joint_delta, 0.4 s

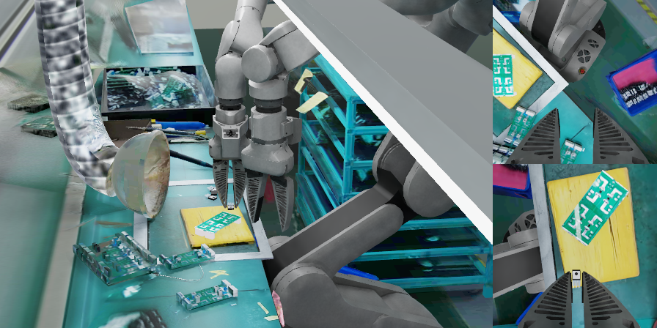R joints 16 -10 -121 -77 81 -62 24, 505 -32 31, 1 0 -100, 96 -29 1, 18. L joints -38 41 147 -86 -16 -26 -58, 514 267 117, -2 -1 -100, -58 81 1, 63. Camera 1037 1665 815, -30 -88 -36, -95 32 0

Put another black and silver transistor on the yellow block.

R500501500500501500499511 L500500499502500500500501
